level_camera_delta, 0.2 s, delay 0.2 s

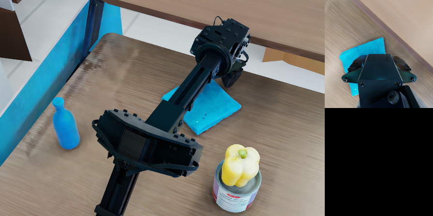R 89 544 506, -9 96 27, 95 0 32, 49. Camera 572, 0 77 64, 100 0 0

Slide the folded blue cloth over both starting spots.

R459501497483496494501
